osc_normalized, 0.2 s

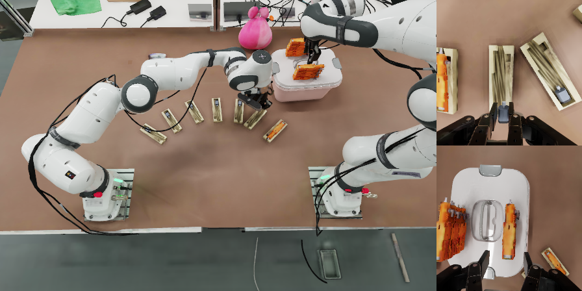R 479 -377 293, 1 -15 -99, -100 -8 0, 53. L 376 -196 60, -2 -13 -99, 65 75 -11, 17. Camera -233 21 1052, 38 -1 -93, -2 -100 0

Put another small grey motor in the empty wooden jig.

[0.000, 0.000, 0.000, 0.000, 0.000, 0.000, -0.24, 0.001, 0.007, -0.044, 0.003, 0.003, 0.001, 1.00]
